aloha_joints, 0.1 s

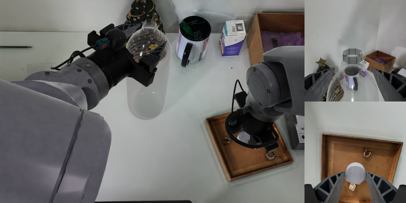R joints -124 58 96 -118 46 6 39, 324 -249 59, -1 0 -100, 93 36 -1, 31. L joints 105 112 -98 -135 161 -49 -44, 437 -23 281, 75 -62 -24, -64 -77 -1, 62. Camera 0 3 847, 47 -4 -88, -2 -100 4
[1.833, 1.954, -1.710, -2.350, 2.815, -0.863, -0.763, 0.75, -2.172, 1.013, 1.677, -2.056, 0.799, 0.112, 0.679, 0.37]

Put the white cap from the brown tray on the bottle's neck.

[1.833, 1.954, -1.710, -2.350, 2.815, -0.863, -0.763, 0.71, -2.023, 1.052, 1.735, -2.069, 0.778, 0.015, 0.795, 0.23]
